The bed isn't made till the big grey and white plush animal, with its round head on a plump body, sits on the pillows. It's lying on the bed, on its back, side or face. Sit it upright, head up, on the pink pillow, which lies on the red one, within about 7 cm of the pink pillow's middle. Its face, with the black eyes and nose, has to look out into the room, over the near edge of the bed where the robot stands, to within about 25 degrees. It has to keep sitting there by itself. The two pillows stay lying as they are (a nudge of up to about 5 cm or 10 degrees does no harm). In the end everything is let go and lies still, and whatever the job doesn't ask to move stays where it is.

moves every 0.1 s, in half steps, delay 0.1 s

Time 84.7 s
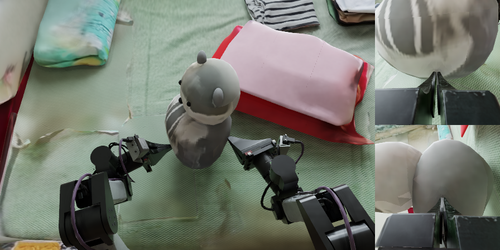C561 R508705348452510587488598482000 L461705347590501544544508410001

R521496487538488462500 L469488490465486486500
R519500489538488460500 L469488492465486486500
R517508491536488460500 L468486494465486486500
R516510495535488458500 L464484496467486484500
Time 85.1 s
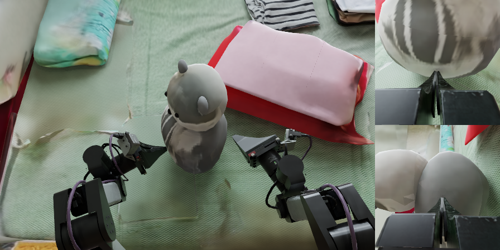C561 R511703349452505587502600496000 L457706346588503548548492413000

R516508499535488458500 L458482503467484484500
R514502507538488460500 L454478509469484484500
R511496513540488459500 L453472513471484486500
R507492522542488459500 L451470519471484486500
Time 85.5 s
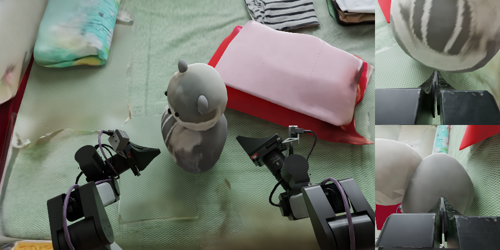C561 R515707350450503586522597509000 L450707346584505554553470421000

R505490524544488459500 L449470525471486484500
R504490528544488459500 L456472537471490484500
R502492530542488459500 L463478542469492484500
R501490520534488468500 L476490532475496486500
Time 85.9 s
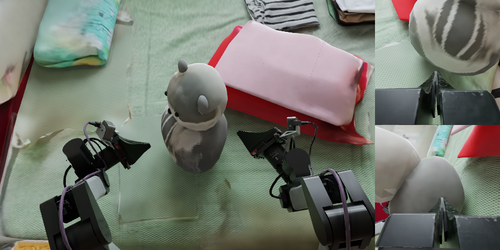C561 R515707356447499585538589525000 L443704351581507558555457429000

R499492518532488470500 L486500527471498484500
R499494518530488472500 L490502525473498486500
R499496522528490472500 L490496531475500488500
R501494514523492479500 L493494522483500491500
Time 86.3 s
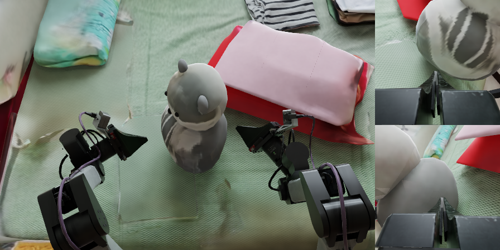C561 R515706360443495582547580537000 L441704356581508558552445435000

R501494510521492481500 L497494516486500493500
R501498510519492483500 L501496514486500493500
R499500514519492483500 L501494518486500493500
R499500514519492483500 L501494520486502493500
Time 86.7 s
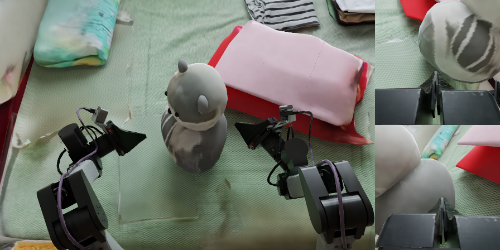C561 R514706363441494580552573544000 L440704358581509557550438439000

R499496514519492483500 L501494520486502493500
R499496512517492485500 L501496516488500495500
R500498506513492487500 L503496510492500497500
R502502500509494489500 L502494506494500496500
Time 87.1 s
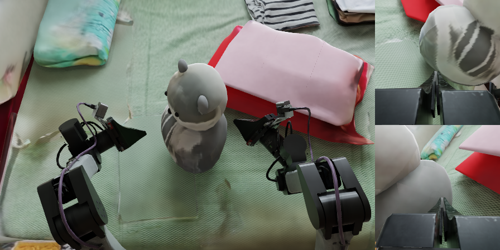C561 R513705365439492579555568549000 L440705361582510556547433442000

R504502498507494492500 L500494506
R504502498506496494500 L498494506
R506502498506496494500 L498492508
R506502498504496494500 L500492506
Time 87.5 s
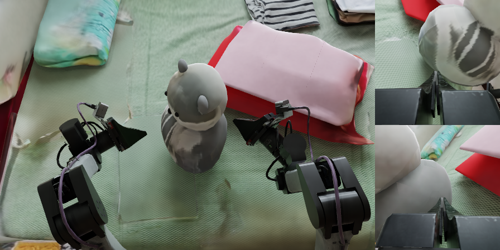C561 R513705365438491578556566551000 L440705361582510556546432444000

R506502500504496496500 L500496504
R504502500
hold
hold
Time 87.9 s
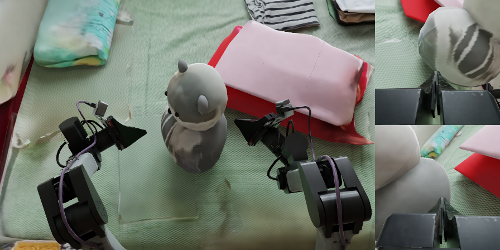C561 R514705365437492577556564553000 L440704361582510556546432444000

R500496500
R500496502
R500496502
R500496502
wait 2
R483500489502492494500 L530502494490506497500
R469500478503484490500 L559504486481514491500
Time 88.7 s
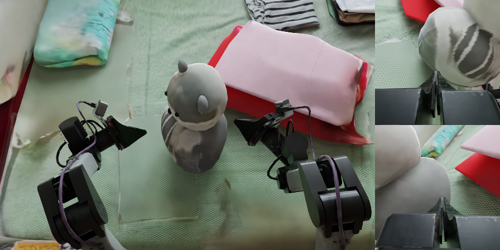C561 R513705365436492577556563553000 L440704361583510556546431444000

R469500478501484490500 L555506487482512493500
R469500478499484490500 L547504487482510493500
R464500476499482490500 L533504490484508493500
R462498476497482490500 L526502492486506493500
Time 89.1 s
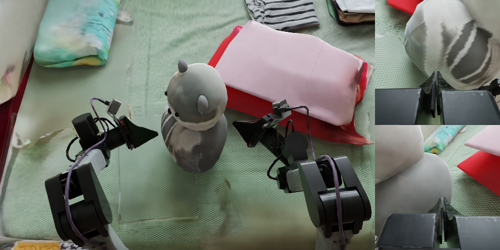C561 R512706364432492573556560557000 L449705360587511548539425447000

R465494478497484490500 L526502492488506495500
R464494474496482494500 L527504488490508495500
R462492470496482496500 L527504486492508495500
R456488465496478498500 L527502484494510494500
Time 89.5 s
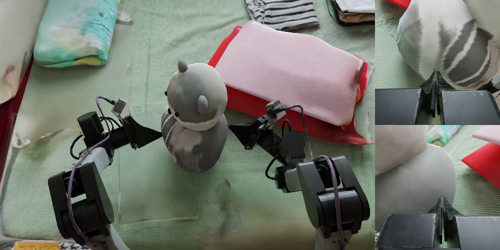C561 R509708362428495569554558560000 L453705359589512545536422449000

R452488463494476498500 L533502480494512494500
R460490476492472497500 L532502474494508496500
R459492483490464497500 L530504466494506496500
R453494489490452495500 L531502456494500498500
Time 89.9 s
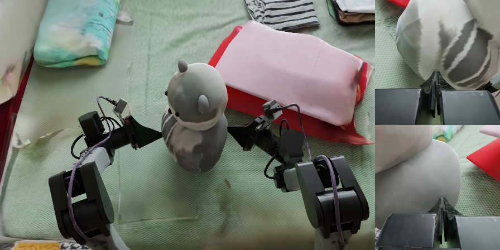C561 R507708362424497565552558563000 L454706359589512544535421450000

R447496487492442495500 L533498448496496500500
R437506482490432493500 L533490446498490502500
R432522472483428489500 L531480452504488504500
R432530462475426488500 L529474456508482505500
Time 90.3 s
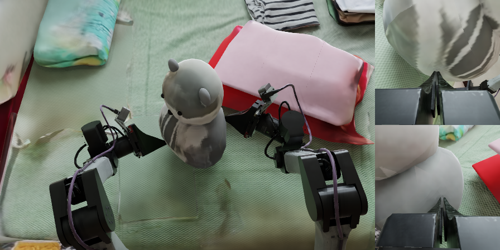C561 R504703369415496552542554573000 L456708352586515548538418458000

R433534454469426486500 L529470458508476505500
R437538450459432483500 L534472460506470506500
R441542446449436481500 L534472466506466504500
R439542446441442482500 L532474472506462502500
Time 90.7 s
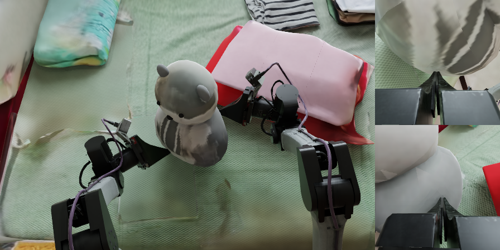C561 R500702374405504531528553580000 L459708345578519559545417467000

R434542444435448482500 L529474478508460500500
R422538443437452484500 L529470484510462499500
R414534443439454484500 L529464490514464497500
R422530435451460489500 L516460501516472497500
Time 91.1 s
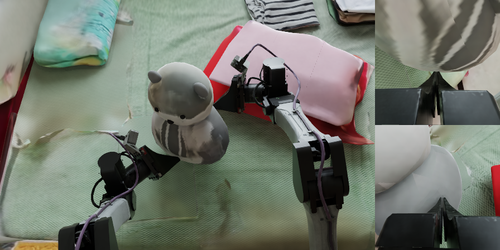C561 R494701379402515514520559578000 L466708339570521569549416476000

R435528426459468492500 L502460508518480497500
R460528434470480494500 L496472502514488497500
R471528454478488493500 L500478494510492497500
R478526473483494491500 L503486484506494498500
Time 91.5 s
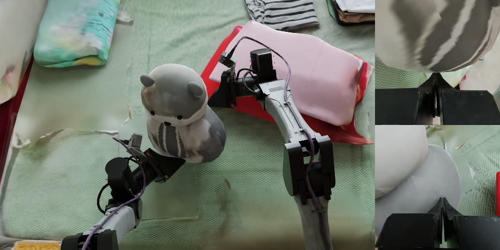C561 R489701380402520507517558579000 L469707337567521571548414480000

R486526493487502487500 L505492476502496498500
R494510496487506487500 L500496466
R502498496487510485500 L494498460500494500500
R508490494487510487500 L492498460498494500500
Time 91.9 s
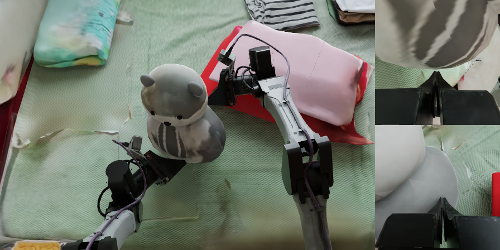C561 R489700382403523509521556580000 L470706335567521572547414481000

R512490493485508487500 L490498467500494500500
R511486487487508489500 L488502473500494500500
R509484485487506491500 L486506475498492500500
R511498481483508491500 L489502479500492500500
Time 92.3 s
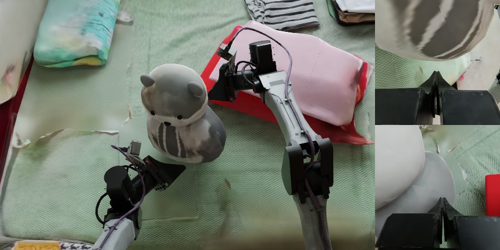C561 R490696384404526513526554580000 L469706331566521572547413483000

R511490481485508491500 L489498481502494500500
R513482481488508493500 L489500483502494500500
R515474479488508493500 L489502481502494502500
R515470477488506493500 L491500483504494502500
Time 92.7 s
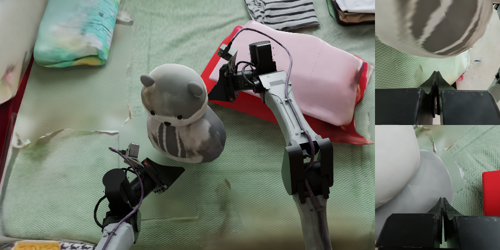C561 R490698385405529515529554579000 L468705329565522573547413484000

R512468475488504495500 L493500484504494502500
R510464475490504497500 L493504488504494502500
R509462477494502496500 L491506491
R507462478494502498500 L493504490
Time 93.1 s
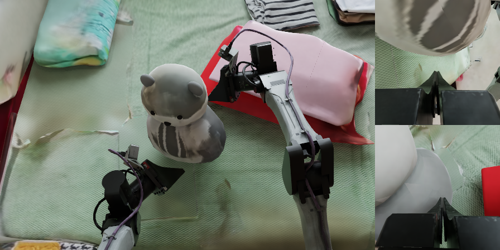C561 R491699385406531516531555577000 L469705328565522573547413484000

R507460478494502498500 L494502492
R507460478 L494500494
R507464480 L494496500
R505478484494502498500 L496496502
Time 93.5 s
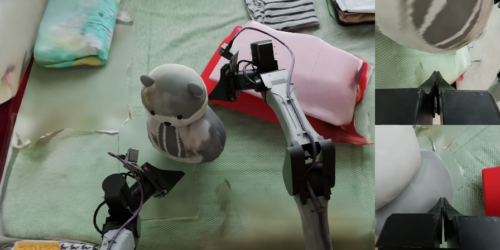C561 R492695384406531516532555578000 L468706327564522574547413485000

R503500488492500498500 L498494504
R502516494492500498500 L498494502
R500522496492500498500 L498496502
R500520500
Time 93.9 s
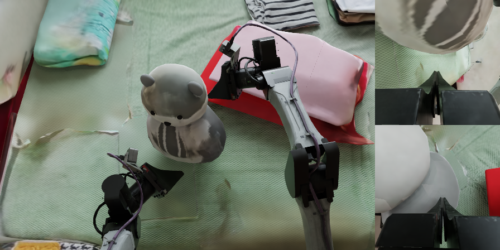C561 R492691382406531516532555577000 L468705327563521575548413484000

R498518502
R498516502
R498516502
R498516502
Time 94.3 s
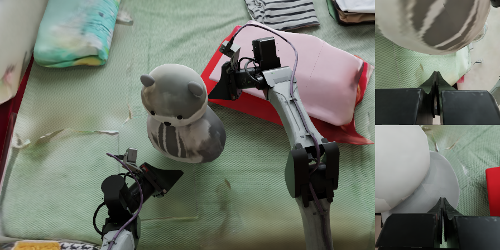C561 R492692382407532516532556576000 L467705327563521575548414484000

R498516502
R498514502
R498514502
R498514502
R498514502
R498512502
R498508502
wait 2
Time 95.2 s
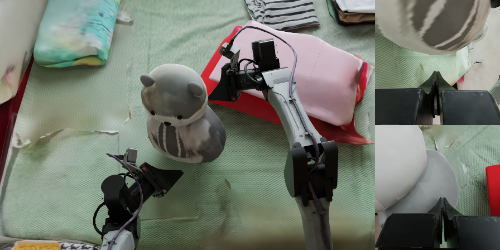C561 R492694382407532516532557575000 L467705327563521575548414484000

R500496500
R500496500
R518490501508506502540 L478492503500504498500
R538482502514512501540 L456484507502508498500
R556460493522516501540 L439474516506516500500
R562410494536520504540 L441458524510526499500
